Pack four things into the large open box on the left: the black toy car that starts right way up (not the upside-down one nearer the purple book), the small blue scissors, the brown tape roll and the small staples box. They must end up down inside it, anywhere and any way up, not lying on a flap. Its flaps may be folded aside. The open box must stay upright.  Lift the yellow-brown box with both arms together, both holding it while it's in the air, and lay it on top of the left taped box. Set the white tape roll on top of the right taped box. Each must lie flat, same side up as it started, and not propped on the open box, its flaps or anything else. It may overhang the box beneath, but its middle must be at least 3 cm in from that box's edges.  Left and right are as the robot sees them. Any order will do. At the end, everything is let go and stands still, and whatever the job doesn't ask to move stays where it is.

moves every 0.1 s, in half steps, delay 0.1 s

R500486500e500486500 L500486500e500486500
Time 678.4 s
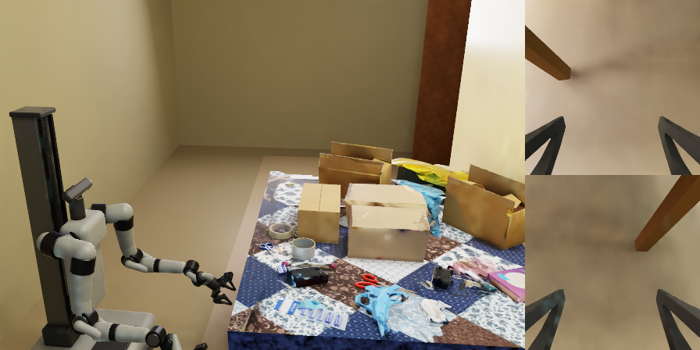C521 R449846622575561475486478404089e333798650 L466849765576565503486521403090e348798770

R500472502e500472500 L500472500e500472502
R500460502e500462500 L500462500e500460502
R500456502e500458500 L500458500e500456500
R502456502e500456502 L500456500e500456500
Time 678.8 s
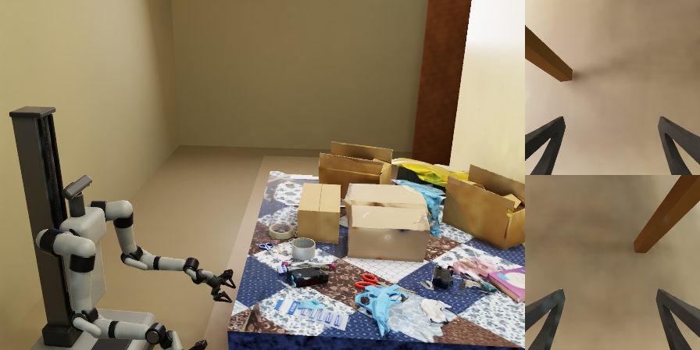C521 R449841622575561475486478404089e333794650 L466844765576565503486521403090e348794770

R502456500e500456502 L500456498e500456500
R500456500e500456500 L500458500e500456500
R500456500e500456500 L500458500e500456500
R500456500e500456500 L500456500e500456500
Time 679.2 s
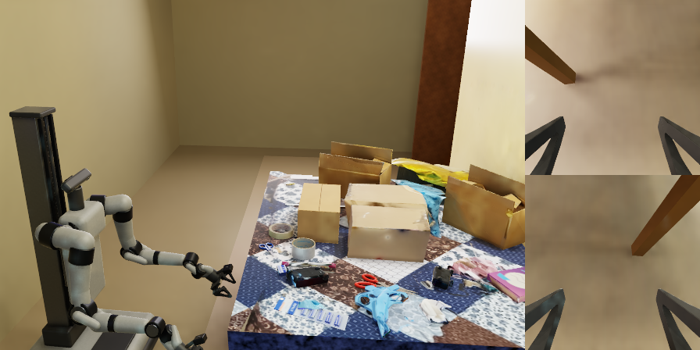C521 R449834622575561475486478404089e333787650 L466837765576565503486521403090e348787770

R500456502e500456500 L500458500e500456500
R500456502e500456500 L500458500e500456502
R500456502e500458500 L498458500e500456502
R500456500e500458500 L498458500e498458500
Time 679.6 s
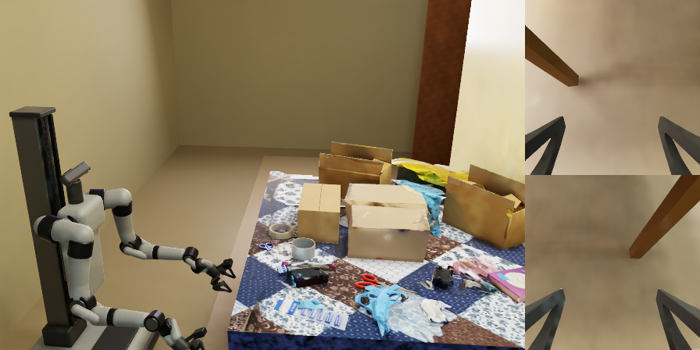C521 R449827622575561475486478404089e333780650 L466830765576565503486521403090e348780770

R500456500e500456500 L500456500e500458500
R502456502e500456502 L500458500e500456500
R502456502e500456502 L500458500e500456500
R500456502e500456500 L500456500e500456500
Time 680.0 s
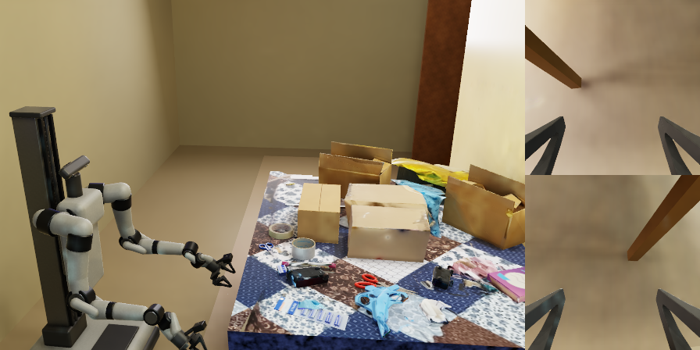C521 R449820622575561475486478404089e333773650 L466823765576565503486521403090e348773770

R500456500e500456500 L500456500e500456500
R500456502e500456500 L500456500e500456500
R500456502e500456500 L500458500e500456502
R500456500e500456500 L500458500e500456502
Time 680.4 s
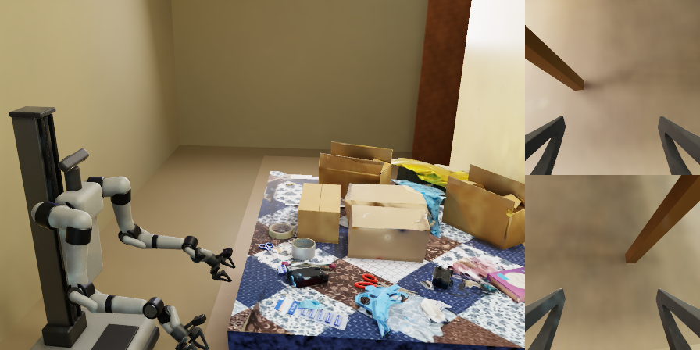C521 R449813622575561475486478404089e333765650 L466816765576565503486521403090e348766770

R500456500e500456500 L500456500e500456500
R502456502e500456502 L500458500e500458500
R502456502e500458502 L500458500e500458500
R500456502e500458500 L498458500e500456500
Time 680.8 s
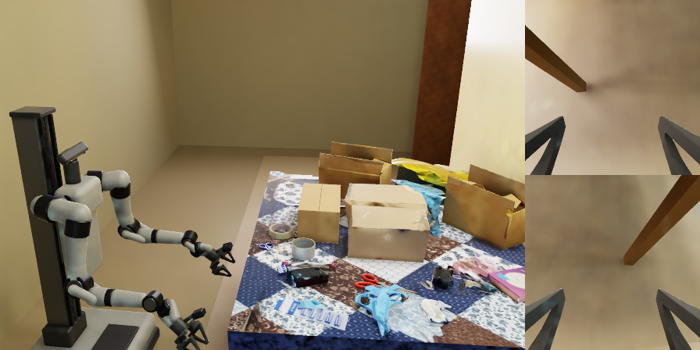C521 R449806622575561475486478404089e333759650 L466809765576565503486521403090e348759770

R500456500e500456500 L498456500e500456500
R500456500e500456500 L500456500e500456500
R500456502e500456500 L500458500e500456500
R500456502e500456500 L500458500e500456502
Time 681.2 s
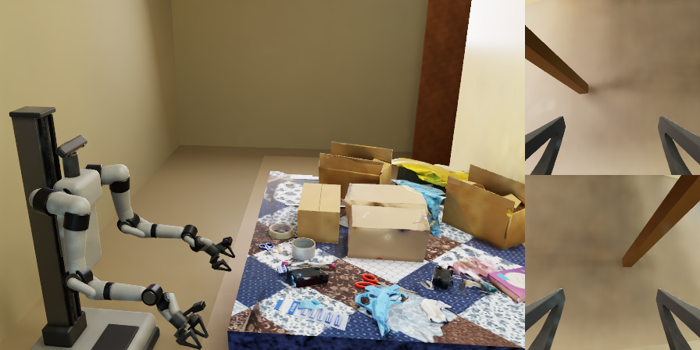C521 R449799622575561475486478404089e333752650 L466802765576565503486521403090e348752770

R500456500e500456500 L500456500e500456502
R502456500e500456500 L500456500e500456500
R502456502e500456502 L500458500e500458500
R500458502e500458502 L500458500e500456500
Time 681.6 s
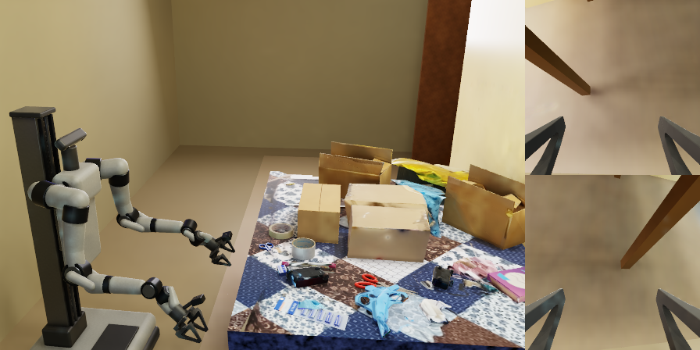C521 R449792622575562475486478404089e333745650 L466795765576565503486521403090e348745770

R500456502e500456500 L500458500e500456500
R500456500e500456500 L500456500e500456500
R500456500e500456500 L500456500e500456500
R500456500e500456500 L498458500e500456502
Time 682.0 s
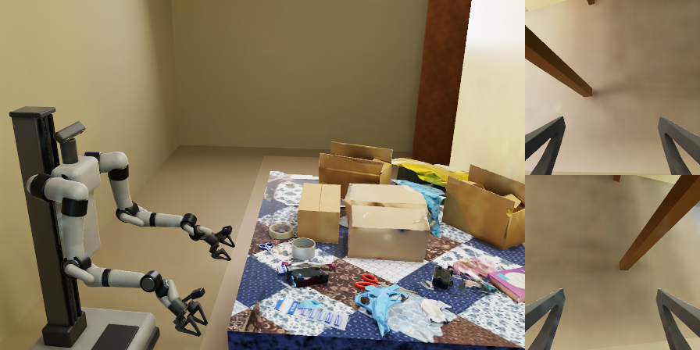C521 R449785622575562475486478404089e333738650 L466788765576565503486521403090e348738770

R500456502e500456500 L498458500e500456502
R500456502e500458500 L500456500e500456500
R500456500e500458500 L502456500e500456500
R500456500e500456500 L500458498e500456500
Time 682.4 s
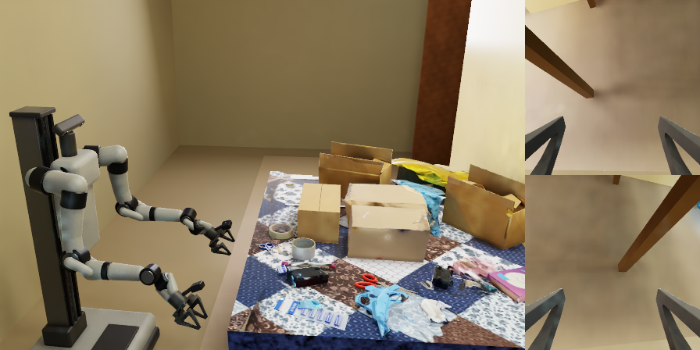C521 R449778622575562475486478404089e333731650 L466781765576565503486521403090e348731770

R502456502e500456500 L500458498e500456500
R502456502e500456502 L500456500e500456500
R500456502e500458502 L500456500e500456500
R500456502e500456500 L498458500e500456500
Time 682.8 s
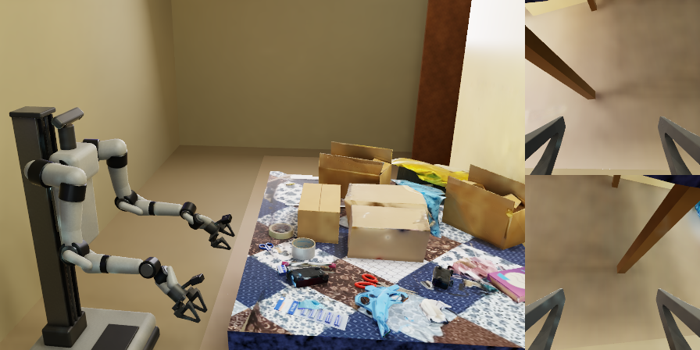C521 R449771622575562475486478404089e333724650 L466774765576565503486521403090e348724770

R500456500e500456500 L500458500e500456500
R500456500e500456500 L500458500e500456500
R500456500e500458500 L500456500e500458500
R500456500e500458500 L500458500e500458500
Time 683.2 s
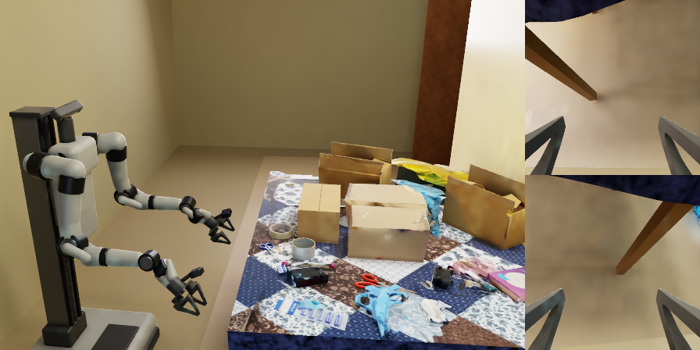C521 R449764622575562475486478404089e333716650 L466767765576565503486521403090e348717770

R502456502e500456500 L500458500e500456500
R502456502e500456500 L500456500e500456502
R500456502e500456500 L500456500e500456502
R500456500e500456500 L500458500e500456500
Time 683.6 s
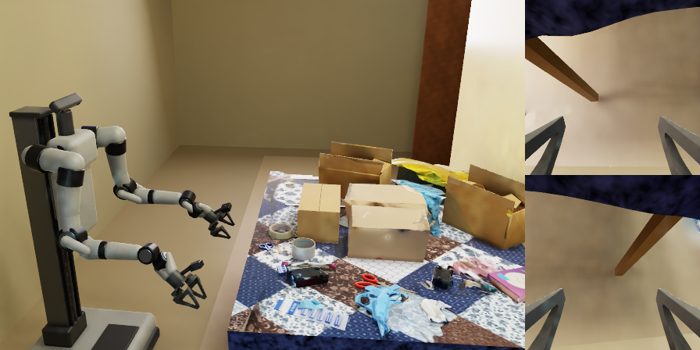C521 R449757622575562475486478404089e333710650 L466760765576565503486521403090e348710770

R500456500e500456500 L498458500e500456500
R500456502e500456502 L498458500e500456500
R500456502e500456502 L500456500e500456500
R500456502e500456500 L502456498e500456500
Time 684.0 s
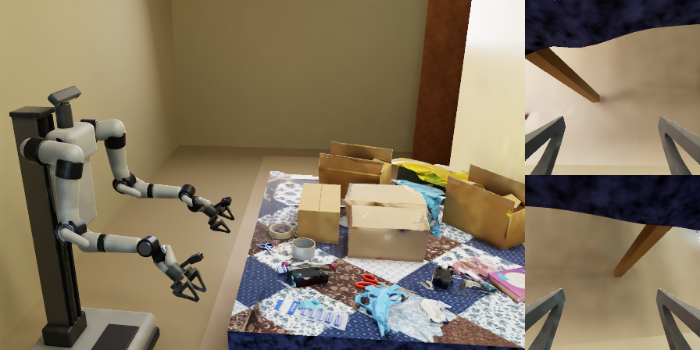C521 R449749622575562475486478404089e333702650 L466752765576565503486521403090e348702770

R500468500e500470500 L500468498e500468500
R502482500e500484500 L500482500e500484500
R502492502e500492500 L500494500e500494500
Re500496500 Le500496500
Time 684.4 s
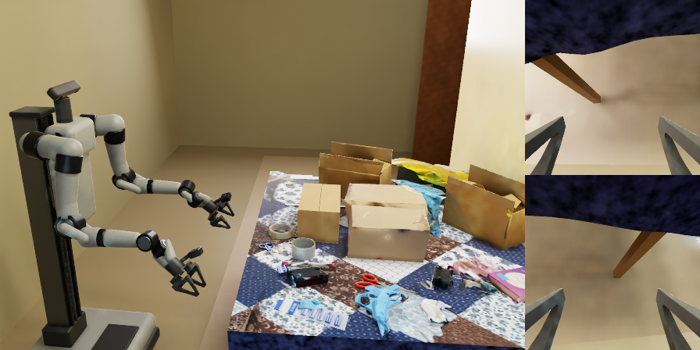C521 R449747622575561475486478404089e333699650 L466750765576565503486521403090e348699770

Re500496502 Le500496500
Re500498502 Le500496500
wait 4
R492480501499486506460 L498476500498508502460
R484464502500474512460 L496456499499518504460
R477446497498462516461 L494430501497528506460
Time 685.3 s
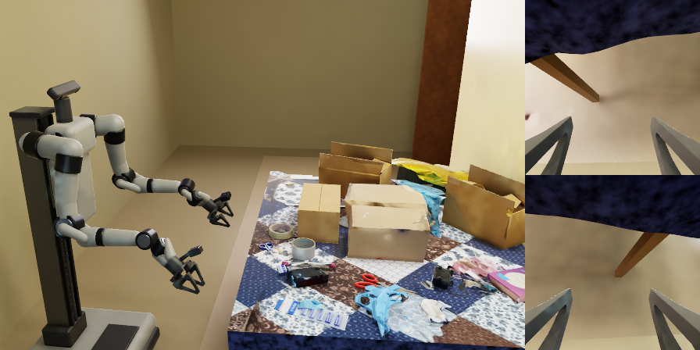C521 R448743622574564482495478403054e331697645 L466746765575567499480520404054e348698774

R472442500498454518482 L494416503497534508460
R472432502496450519500 L499402504497538506463
R472432500495452521500 L497398508497538506479
R472434502495452523500 L495400511497536506500
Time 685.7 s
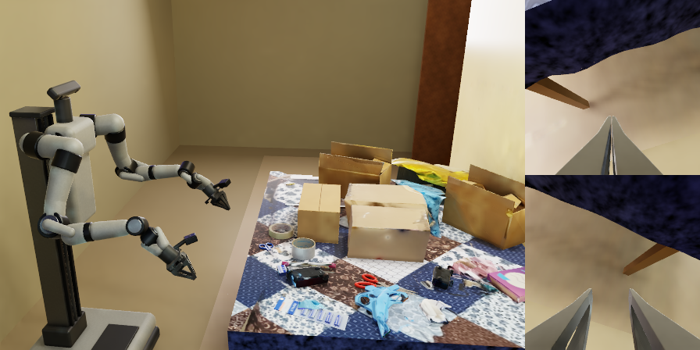C521 R443731623567574505531479407035e326686628 L464729763567571477455514412000e349690787

R472432502497452521500 L495402507497536506500
R469432498497452521500 L495404505497538508500
R467436498497452521500 L495402505499538508500
R466440498497452521500 L494400501499536506500
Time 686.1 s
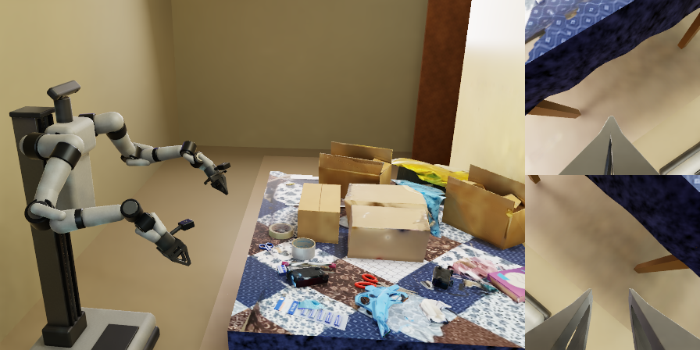C521 R437718624550583525563485424035e326669614 L462712763553574458432507427000e352677800

R465442494497452521500 L495400493497538504500
R461450491497452521500 L492408483495538505500
R458454485497454521500 L491416481497536506500
R441452478492460517500 L485428466501524510500
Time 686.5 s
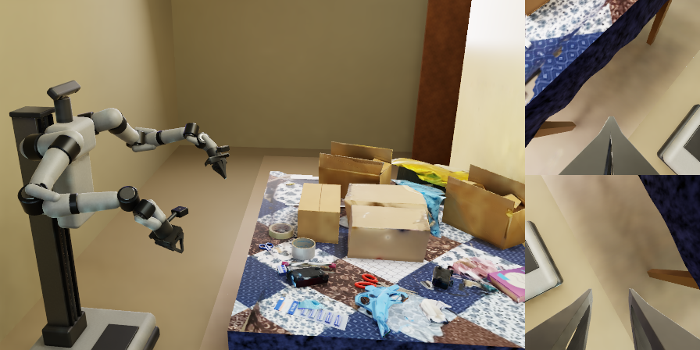C521 R429708625526589538587496451035e325652608 L460693760537574444415502447000e357663806

R426450473490468513500 L484426456503512508500
R409460463487478510500 L480426440507500507500
R430484471489490505500 L486452457504498503500
R427502467487492508500 L490454451506496501500
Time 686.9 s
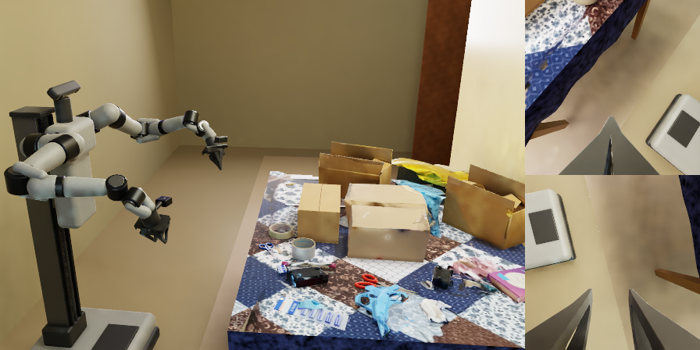C521 R415699619515593533594497466035e320633605 L457680750531578446413499450000e362655805

R441496479493492505500 L494478471504496503500
R412494457485494506500 L488464443504498501500
R396490449484490500500 L487456431506492501500
R379484439480488503500 L480450408508492503500
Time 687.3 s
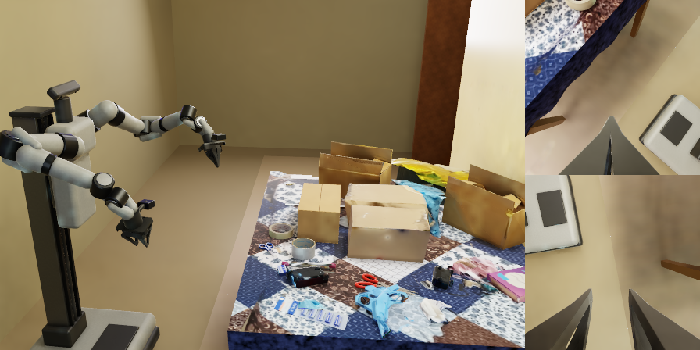C521 R396702616508595531596500474035e316608610 L453677742530582451417497444000e368652801

R389478435480488501500 L482448406508494503500
R386482442482488502500 L482448408508492501500
R384488446482488502500 L482448409508492501500
R384488446482486500500 L481450414509492505500
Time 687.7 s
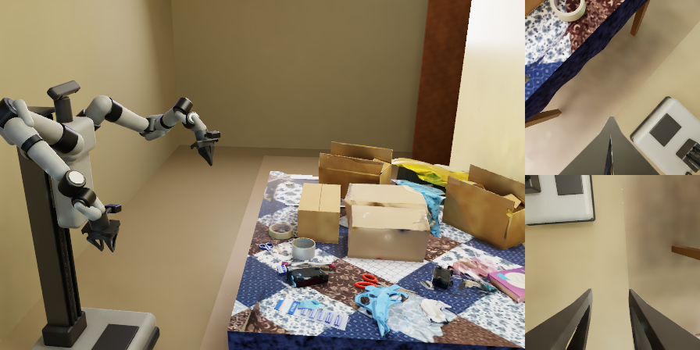C521 R373700604505598520599499483035e312591620 L448669724529586458420498440000e377645790

R384486446484486500500 L485448415511490505500
R384488446484488502500 L482448410511490505500e513352448
R384488442482488502500 L478450404509492505500
R384488444484488502500 L490430423510486499500e470302423
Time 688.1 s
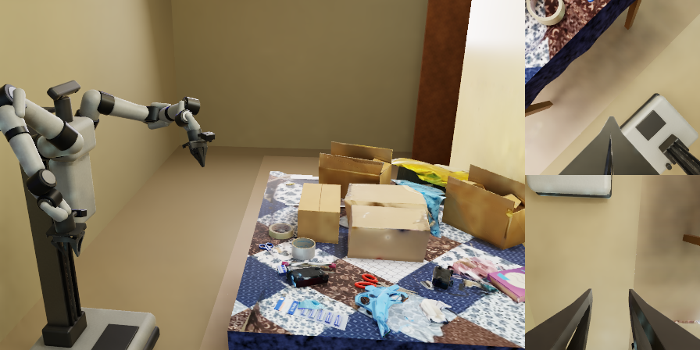C521 R348699594501600510600499493035e309584627 L441666705521592466423495437000e382625778

R382488445484488502500 L503414429509484493500e467344403
R403490454486490502500 L493436428506494497500
R425492465490492501500 L488462437504498499500
R463494483496496499500 L497488474e489470461
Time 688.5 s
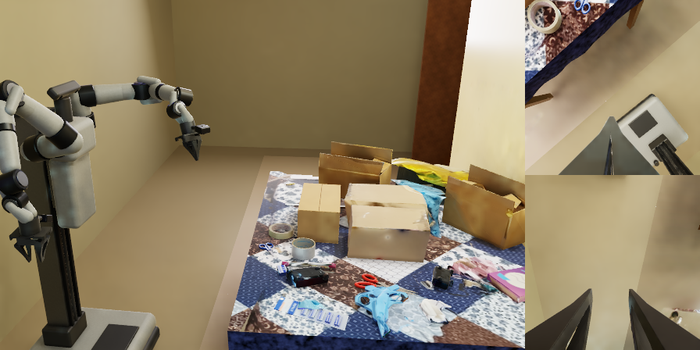C521 R327698585499600501600501501035e307582630 L440653692525593472427499432000e378601764

R487494492 L503494494
R504494497 L506494499
R504496499 L506496499
L504496499
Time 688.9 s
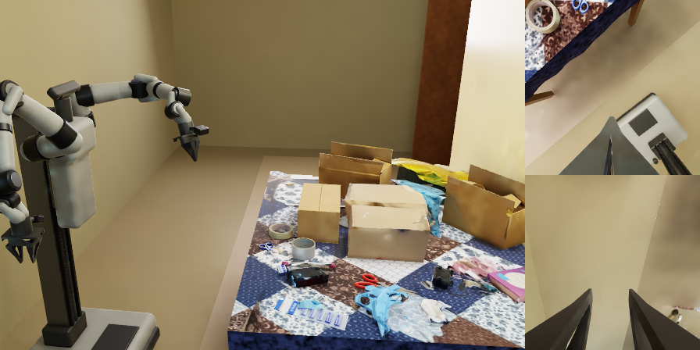C521 R325698585499600500600501500035e306582631 L440653691526593474428500431000e377598761

R502496500 L504496499
R502496500
hold
hold
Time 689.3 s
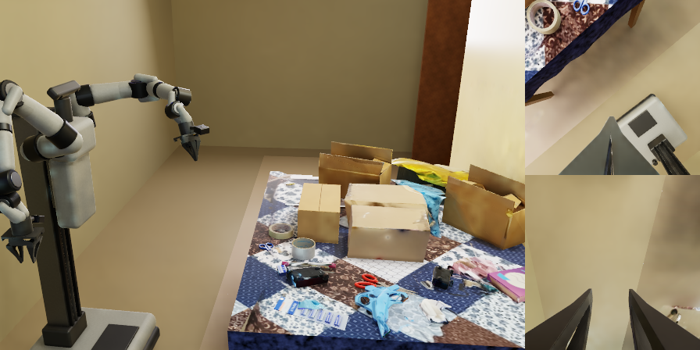C521 R325698585500600500600500501035e307582631 L440653691526593473428500430000e377598761

hold
B505501502
B510502504
B514503505
B518504506
B519504506
B519505505
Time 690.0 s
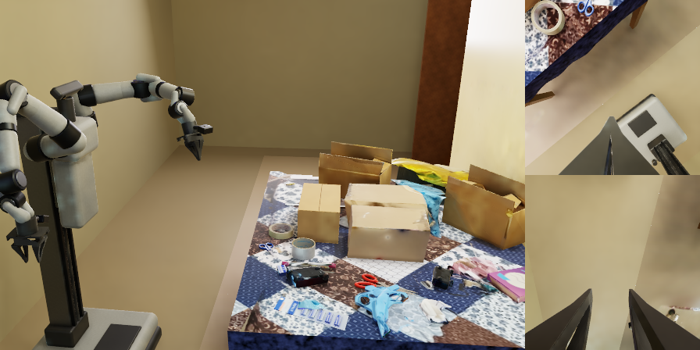C521 R331698585500600500600500502035e311581631 L444653693526593473429500429000e380598761

B519505505
B519505505
B519505505
B519504505
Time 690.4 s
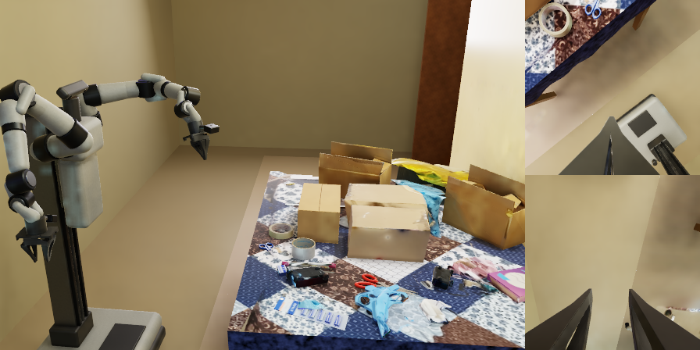C521 R337698586500600500600500503035e317581631 L450653695527593474430500429000e384598763

B519504506
B518504506
B518505506
B518505505
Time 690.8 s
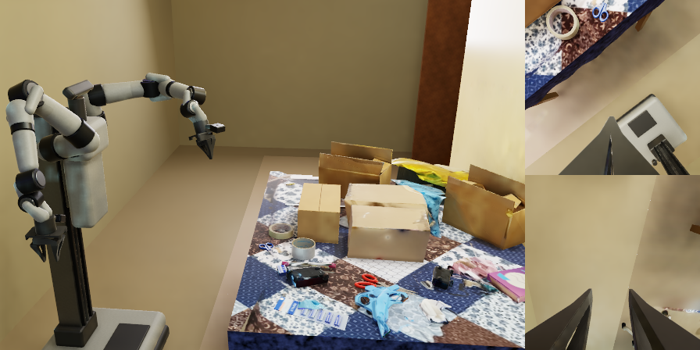C521 R344698586500600500600500504035e323581632 L455653697527593474431500428000e389598764

B519505505
B519505505
B519505505
B519505505
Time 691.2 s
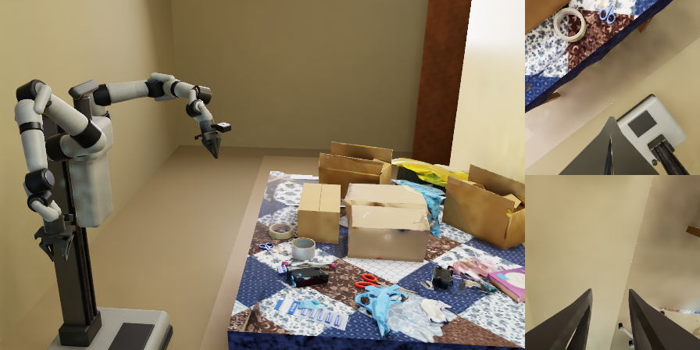C521 R350698587500600500600500505035e329581632 L460653699527593474431500427000e393598765

B519504506
B519504506
B519504505
B519505505
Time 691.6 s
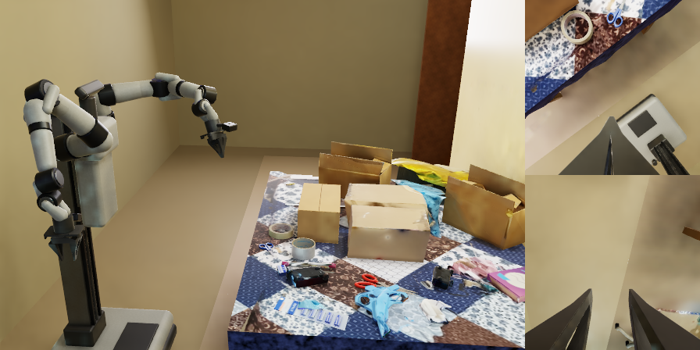C521 R357698588500600500600500506035e335581633 L465653701528593475432500426000e398598767

B519505505
B519505505
B519505506
B518504506
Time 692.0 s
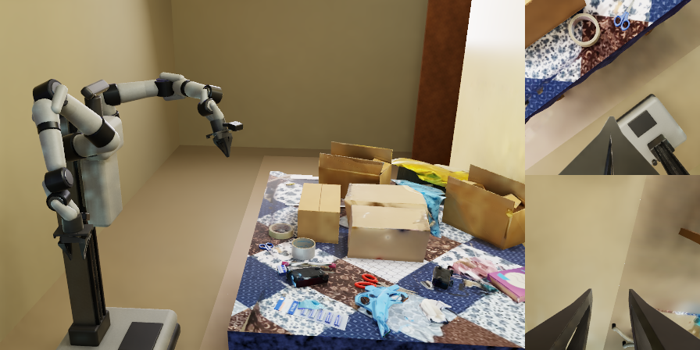C521 R363698589500600500600500507035e341581634 L470653703528593475433500426000e402598768

B518504506
B518504505
B519505505
B519505505
